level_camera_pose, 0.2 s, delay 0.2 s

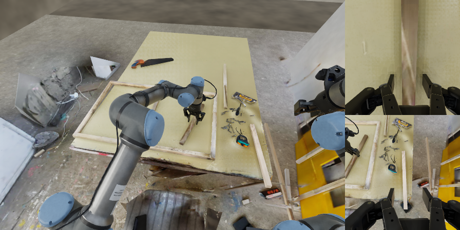R 488 509 493, 4 89 46, 99 2 -12, 53. L 136 938 834, -1 100 -6, 91 -2 -42, 52. Camera 935, 0 72 69, 100 0 0
R622627373504589546599502488053 L534735459499600494591498458052

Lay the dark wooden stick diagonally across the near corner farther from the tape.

R622627373504589546599502488052 L534736458499600493590498457012
